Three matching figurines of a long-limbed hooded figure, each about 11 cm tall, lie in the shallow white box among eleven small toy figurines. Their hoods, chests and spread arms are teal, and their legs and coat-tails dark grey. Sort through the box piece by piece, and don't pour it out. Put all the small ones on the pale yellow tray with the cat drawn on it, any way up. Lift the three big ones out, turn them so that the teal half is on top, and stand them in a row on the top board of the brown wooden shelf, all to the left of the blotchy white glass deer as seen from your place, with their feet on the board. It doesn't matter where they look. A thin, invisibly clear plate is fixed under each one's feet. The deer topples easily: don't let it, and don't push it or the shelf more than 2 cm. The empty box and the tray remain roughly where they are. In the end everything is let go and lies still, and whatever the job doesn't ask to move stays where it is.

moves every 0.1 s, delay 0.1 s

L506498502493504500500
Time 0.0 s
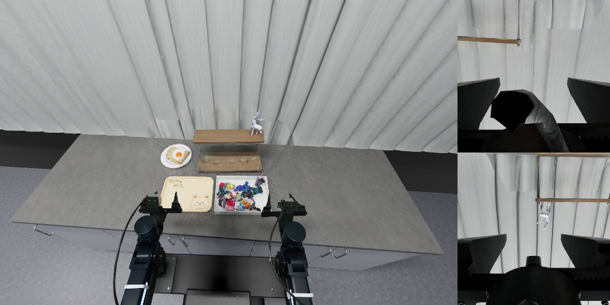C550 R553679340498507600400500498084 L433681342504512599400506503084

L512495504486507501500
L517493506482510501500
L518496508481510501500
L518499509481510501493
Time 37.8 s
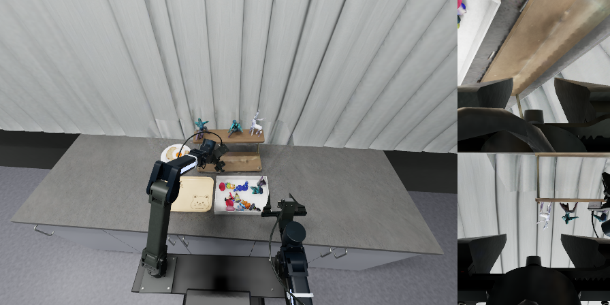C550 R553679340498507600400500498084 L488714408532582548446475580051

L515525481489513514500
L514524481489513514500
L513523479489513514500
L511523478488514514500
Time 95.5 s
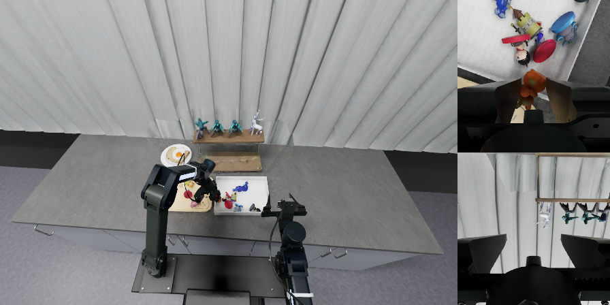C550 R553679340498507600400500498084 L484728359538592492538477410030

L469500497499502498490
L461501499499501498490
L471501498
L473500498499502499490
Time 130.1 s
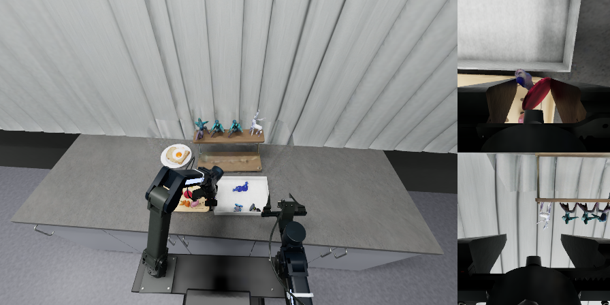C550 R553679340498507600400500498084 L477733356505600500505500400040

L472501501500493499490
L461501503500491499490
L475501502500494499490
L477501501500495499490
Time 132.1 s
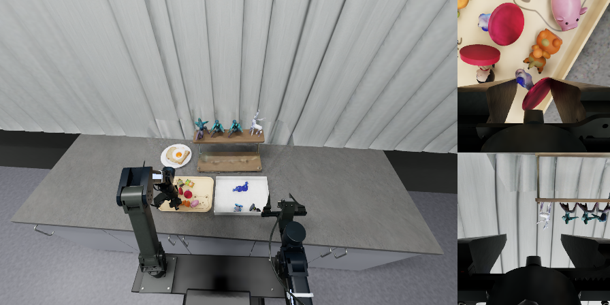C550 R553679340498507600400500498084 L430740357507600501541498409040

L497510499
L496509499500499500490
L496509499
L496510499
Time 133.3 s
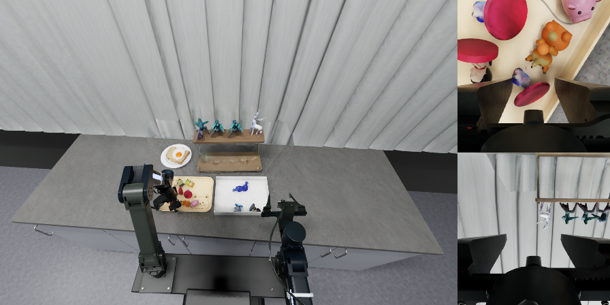C550 R553679340498507600400500498084 L428745357507600502542498409052

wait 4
L502483500
L504466501
L517466505500502499500
L529478507500504497500
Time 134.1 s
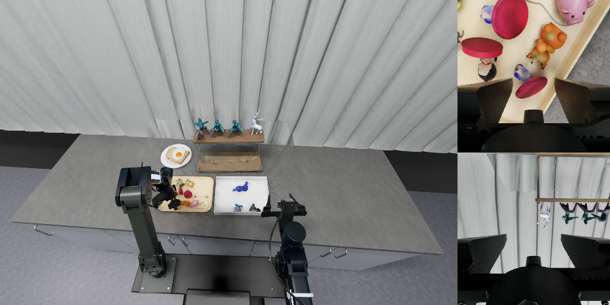C550 R553679340498507600400500498084 L430736358507600502542499409052

L536485506499505496500
L523488504500503498500
L524492506500502498500
L530496508500503498500
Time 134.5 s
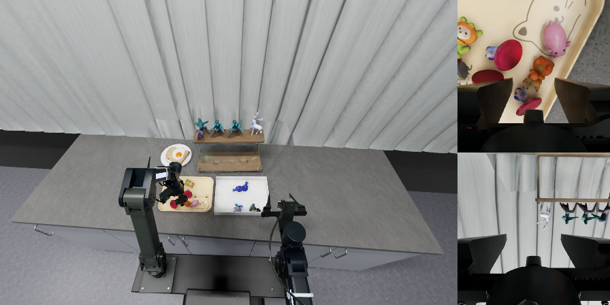C550 R553679340498507600400500498084 L440732360511599501537497407052

L538497510500504497500
L527498506
L526498506500501498495
L531499507500502498495
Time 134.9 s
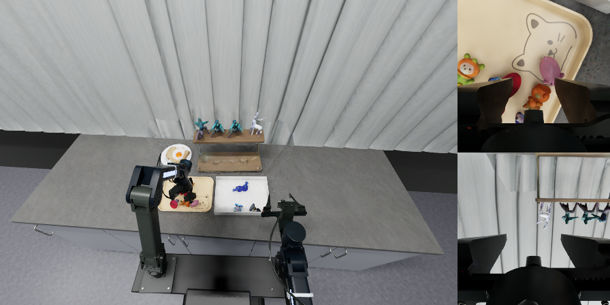C550 R553679340498507600400500498084 L452732364514599501533497406051

L538499509500504498500
L528499506500503498500
L527499506500502498500
L531499508500502498500
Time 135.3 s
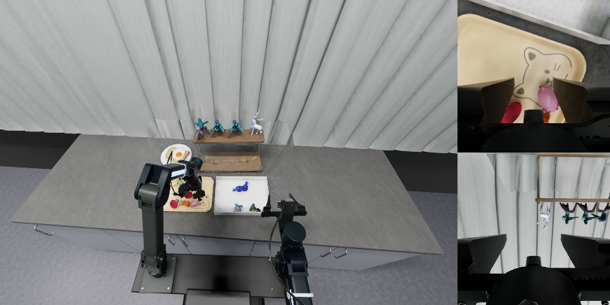C550 R553679340498507600400500498084 L464732367516599501529497404048

L538499509500504497500
L527499505500503498500
L526500505499502498495
L531500507499503498495
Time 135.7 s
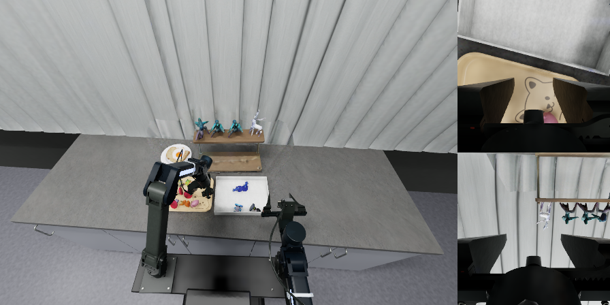C550 R553679340498507600400500498084 L476732371519598501525497403046

L538500508500504497500
L528500504500503498500
L527502505499502498500
L529503507499503498500
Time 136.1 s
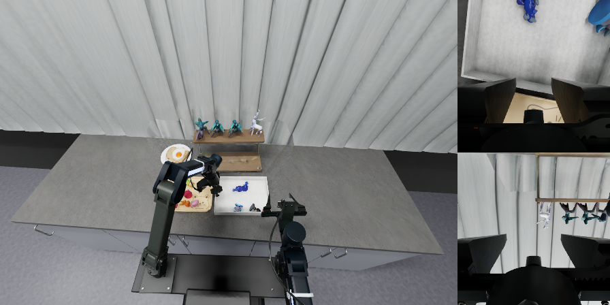C550 R553679340498507600400500498084 L488732374522598501521496402044

L531504506500503498500
L528503504500503498500
L516502502
L512502502499501499495
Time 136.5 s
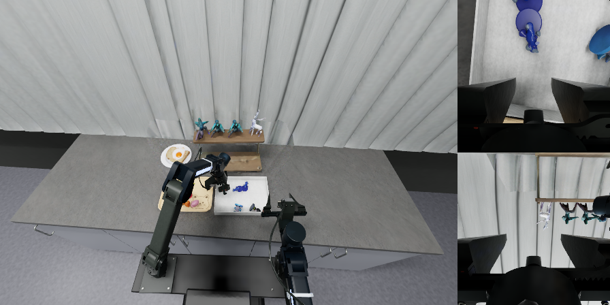C550 R553679340498507600400500498084 L498733376524597501517497401044

L512503502499501500495
L513503502499502499500
L512503500
L509502501
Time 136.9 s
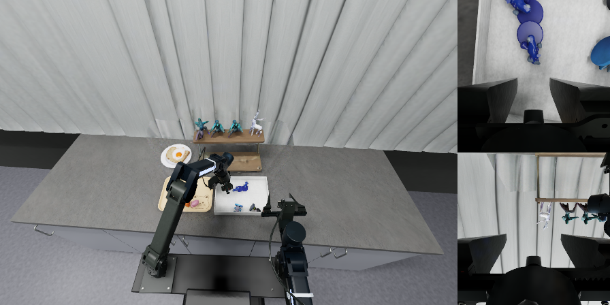C550 R553679340498507600400500498084 L501734378525597500516496401039

L509502501500501499500
L509502501
L509503501500502499500
L508502501
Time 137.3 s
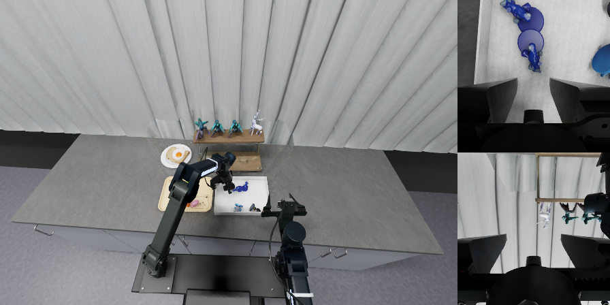C550 R553679340498507600400500498084 L504735379525597500515497401039

L505501499
L503500499
L502500499
hold
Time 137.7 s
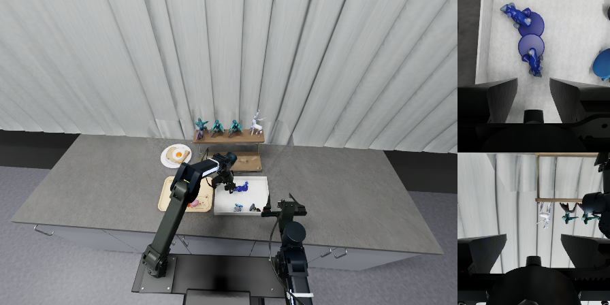C550 R553679340498507600400500498084 L505735379525597500514497401039

L502501499
L501501499
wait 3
L504511500502499498500
L506521499503499497500
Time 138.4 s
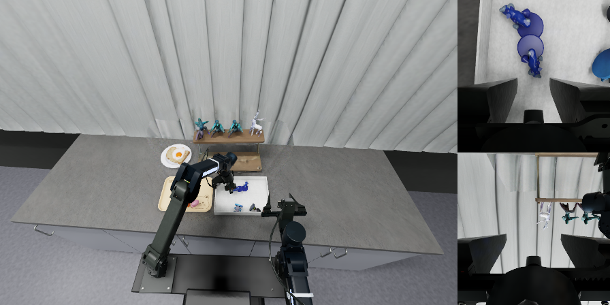C550 R553679340498507600400500498084 L506737379526597501514497401039

L508523500503499497500
L507519502
L505513503
L503509502
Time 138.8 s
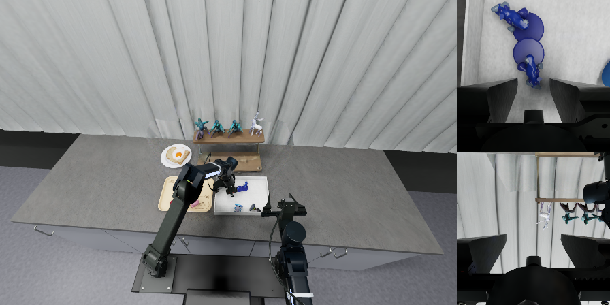C550 R553679340498507600400500498084 L508745378528596503514499401039

L502504501500499500460
L502501501500499500460
L501500501500499500475
L500501500500499500480
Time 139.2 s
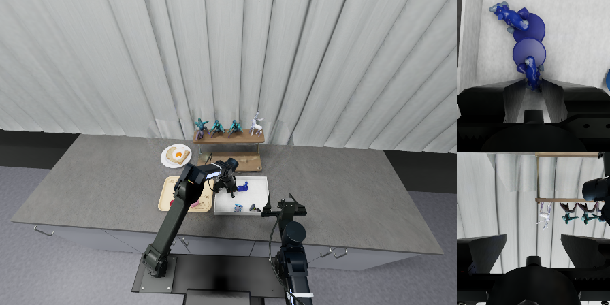C550 R553679340498507600400500498084 L508746378528596503514499401020

L500500500500500500480
L500500501500500500480
L500492500
L499484500
L498477501
L497471502
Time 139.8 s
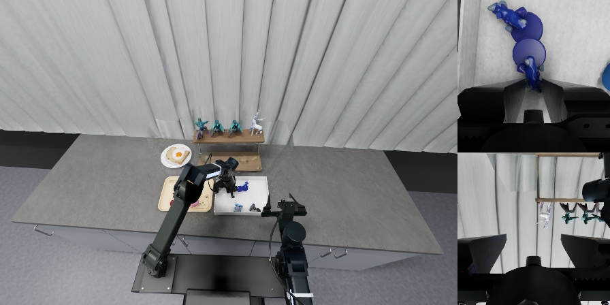C550 R553679340498507600400500498084 L508742378528596502515498401020

L492467502
L487464501
L489476501
L494490500
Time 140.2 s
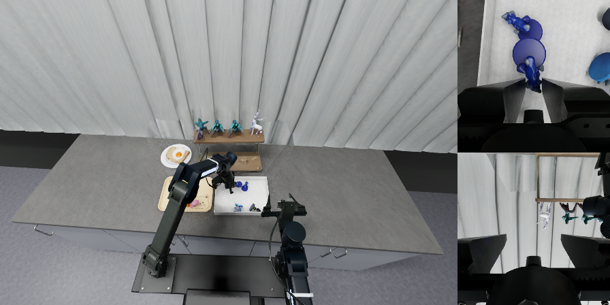C550 R553679340498507600400500498084 L505731379528596503515499401020

L498498499
hold
L501498499
hold
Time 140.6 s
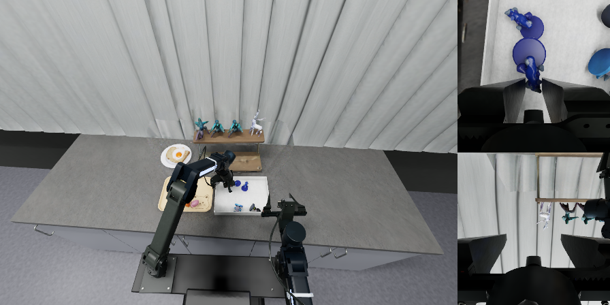C550 R553679340498507600400500498084 L504731379528596503515498401020

hold
hold
hold
hold
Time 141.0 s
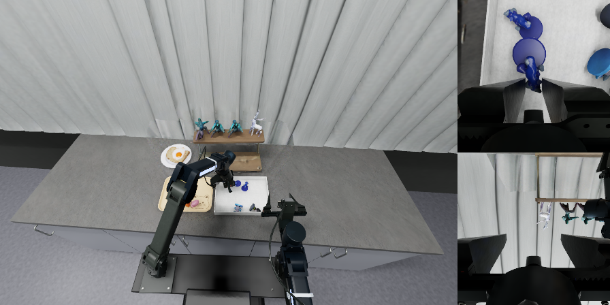C550 R553679340498507600400500498084 L505730378528596502515498401020

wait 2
L487486502500491500490
L474473503500483501490
L465468507501478501490
L460473507501477502490
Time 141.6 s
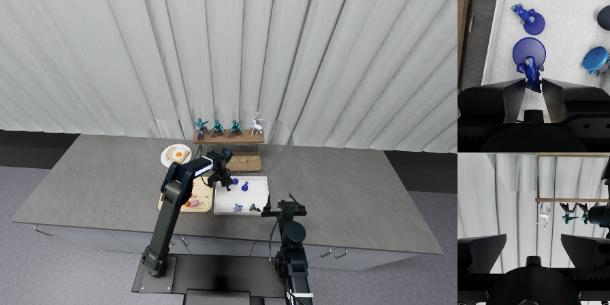C550 R553679340498507600400500498084 L498722379528596507529499404020

L460483505499478502490
L462487505499480502490
L472493504500485502490
L471496504500485502490
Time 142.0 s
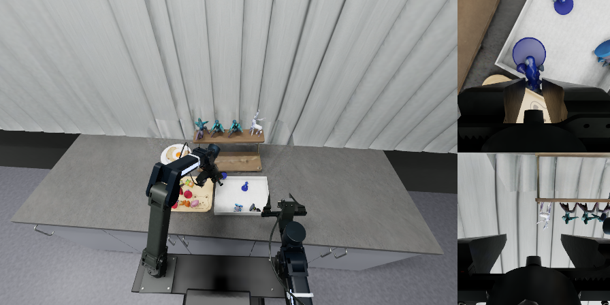C550 R553679340498507600400500498084 L483716380523596513552499414020

L466498504500484501490
L468498505501485501490
L467499507501485502490
L466500506501484501490
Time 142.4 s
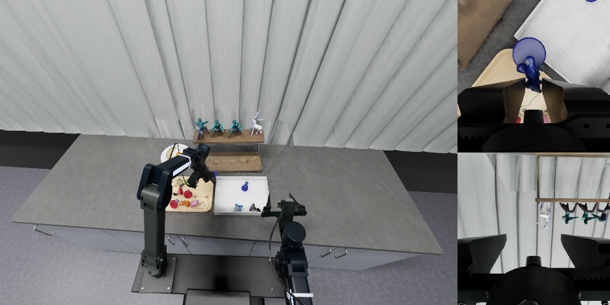C550 R553679340498507600400500498084 L472715381519597516566499425020

L468500505501485501490
L466499506501484502490
L465499505500484501490
L468500505500486501490
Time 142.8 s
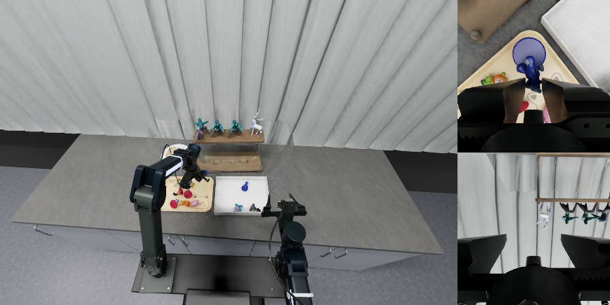C550 R553679340498507600400500498084 L459715382515597520579500439020

L466500505501485501490
L465500505501484501490
L468499505501485501490
L466501505500485502490
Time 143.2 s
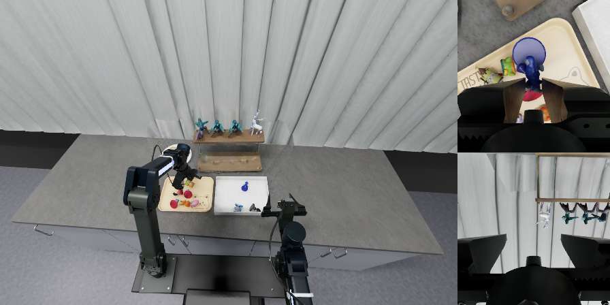C550 R553679340498507600400500498084 L446715383510597522589501455020

L464503504500484502490
L467504503500485501490
L466509504500484502490
L466514504500482501490
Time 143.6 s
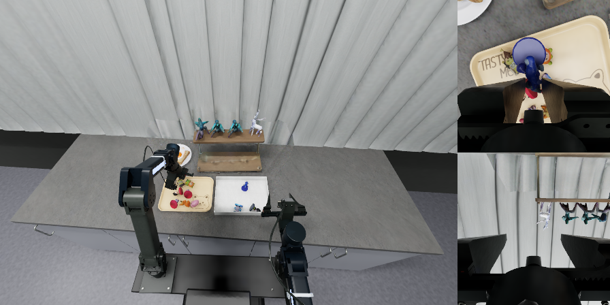C550 R553679340498507600400500498084 L433716384504597523596502473020

L475514503500486501490
L477519503500485501490
L477525504500483501490
L481521502500486501490
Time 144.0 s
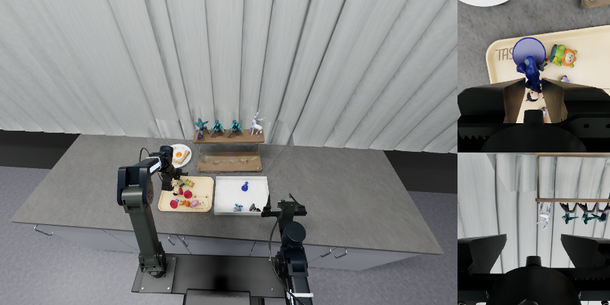C550 R553679340498507600400500498084 L424723385499597523600503492020

L482523502500485502490
L484528503501485502490
L486530502500485501490
L489525501500490501490
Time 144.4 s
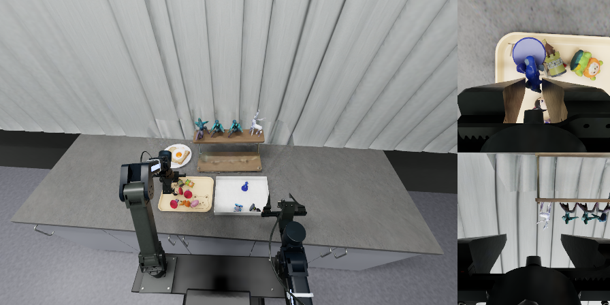C550 R553679340498507600400500498084 L418733385493597522600505508020

L493521502501495501490
L497519502
L497516501
L496513501
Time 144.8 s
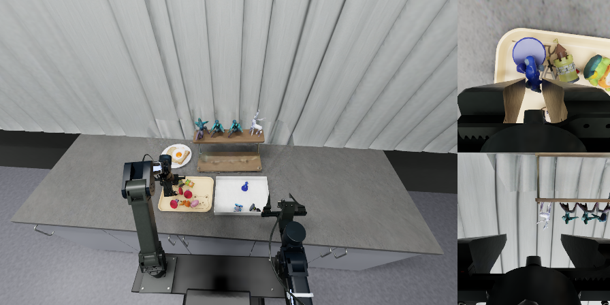C550 R553679340498507600400500498084 L417739386492597523599505511020

L496511500
L497511500
L498510500
L498510499
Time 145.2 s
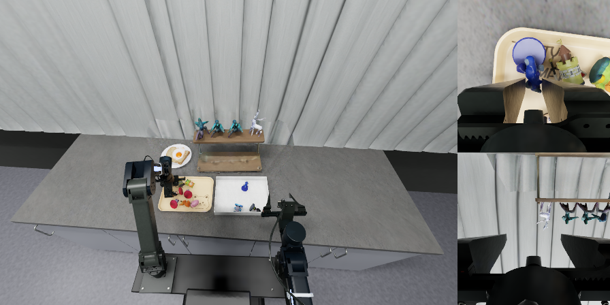C550 R553679340498507600400500498084 L416743386492597523599505512020

L497509499
L497507499500499500514
L498505499499499500513
L499504499499499500511
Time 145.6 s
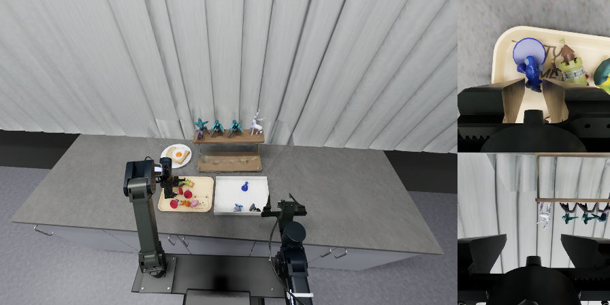C550 R553679340498507600400500498084 L416744386492597523599505512030

L499503499
L500503499
L500503499
L499502499
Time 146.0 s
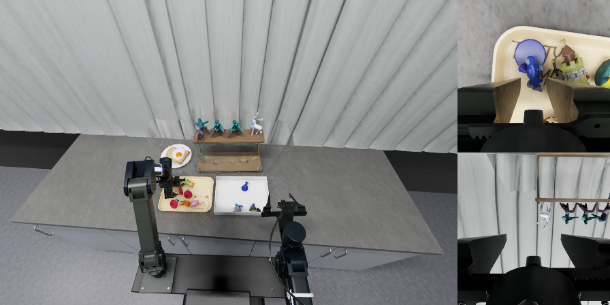C550 R553679340498507600400500498084 L416745386492597523599505513032

hold
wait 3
L502485497
L504470495
L507464495500505500500
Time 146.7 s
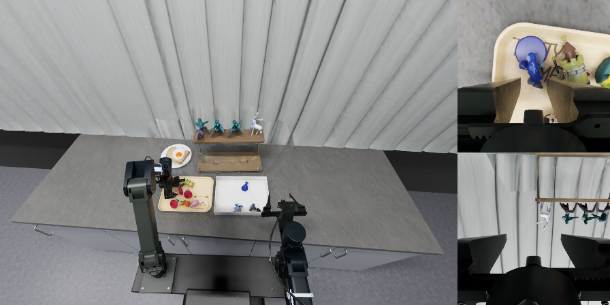C550 R553679340498507600400500498084 L416740385492597522599505513032

L508469495499510501500
L511476493497517501500
L511476494497521502500
L512475496498523502500
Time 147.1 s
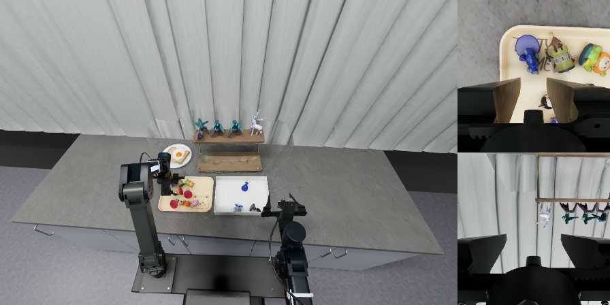C550 R553679340498507600400500498084 L418730383493598521600508497032

L514475496498524501500
L515476495498524501505
L514477495498524501505
L515478495498524502500
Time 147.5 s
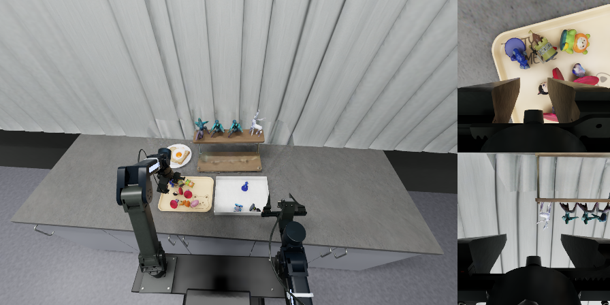C550 R553679340498507600400500498084 L423722381497598519595509469035

L515479495498524502500
L517481495498524501500
L517482494499524501500
L518484493499524501500
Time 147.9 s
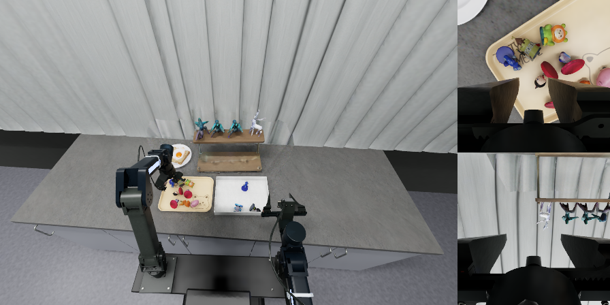C550 R553679340498507600400500498084 L429715379501599517582509443036

L519485494499524501500
L519487494499524501505
L520488493499524501505
L521490493500523501500
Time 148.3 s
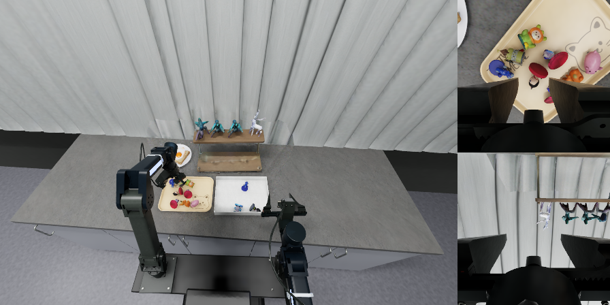C550 R553679340498507600400500498084 L436711377504599514561508422040

L522491493500523501500
L523494493500523501500
L524495493500524501500
L524496493501524500500
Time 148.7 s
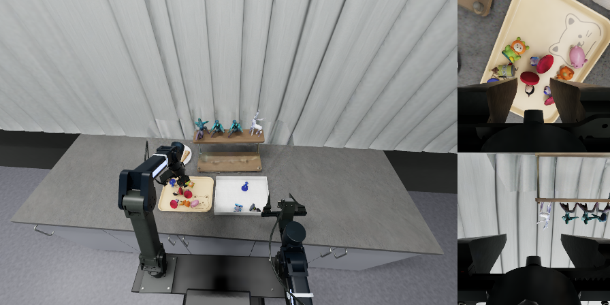C550 R553679340498507600400500498084 L445710374507599511537507407040

L524496493501523500500
L524496493501523500505
L524497492500523500505
L524497492500524500505
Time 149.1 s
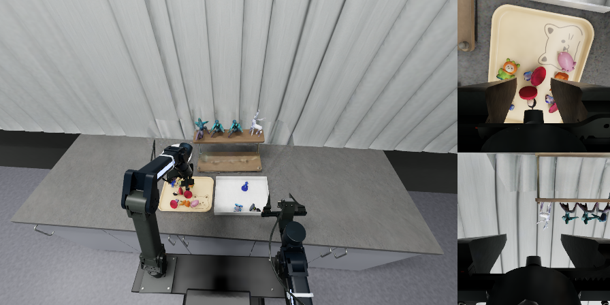C550 R553679340498507600400500498084 L454709371510599508509507401044

L524498493501524500500
L525499492501523500500
L524499492501523500500
L524498493500523500500
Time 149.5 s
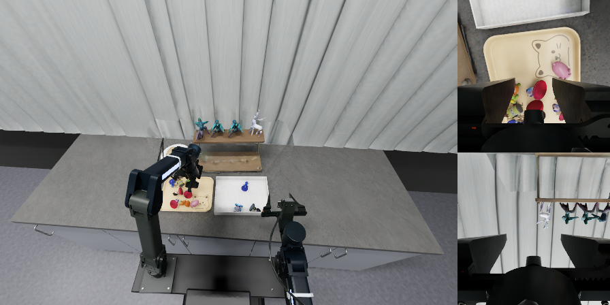C550 R553679340498507600400500498084 L463709368511599505480507402046

L524498493500523499500
L524499492501523499500
L524499492501524499500
L525498493501524499505
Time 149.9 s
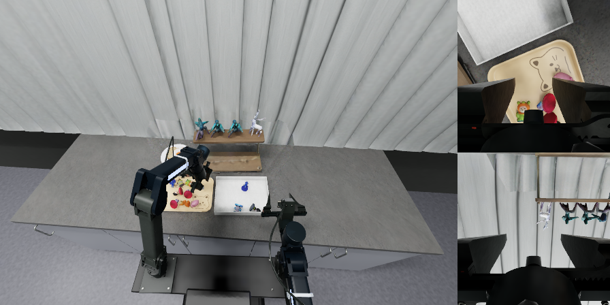C550 R553679340498507600400500498084 L472709365513599501453507412046

L525498493501523499505
L524499493501523498505
L524499493501523498500
L524500493501523498500
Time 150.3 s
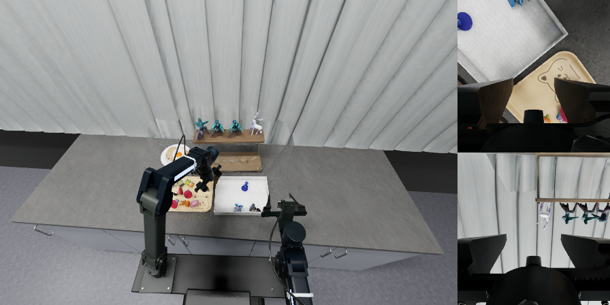C550 R553679340498507600400500498084 L481709362514599497431508429052

L524500492501523498500
L523502493501523498500
L522503493501524498500
L521505494501524497500
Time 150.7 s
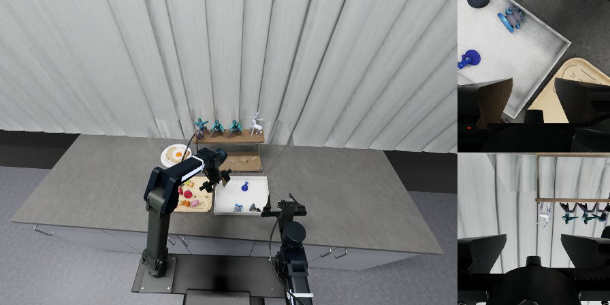C550 R553679340498507600400500498084 L490710359515599493413510451052

L521507494501523497500
L519508495501522497505
L516507496502519497505
L513506497502516497500
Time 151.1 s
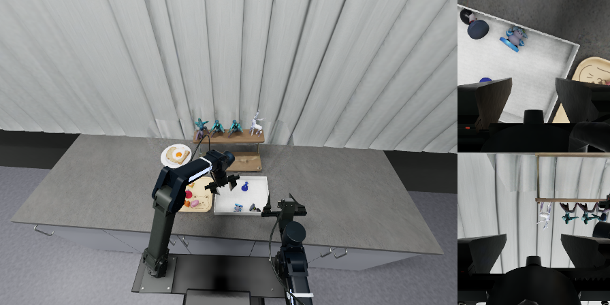C550 R553679340498507600400500498084 L496714357515598489404512475056

L509503500502510498500
L508503501501508498500
L507503501501508498500
L508504500501508498500
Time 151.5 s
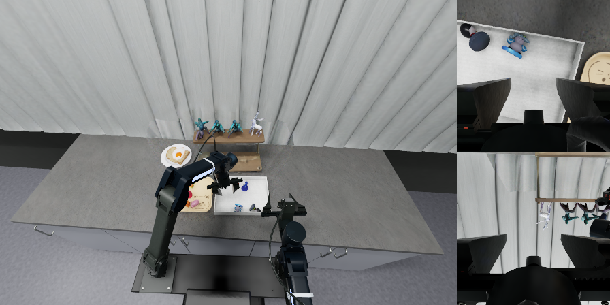C550 R553679340498507600400500498084 L498716357515598488402513486056

L508504499501509498500
L509504500501509497500
L508504500501508497500
L506502501501505498500
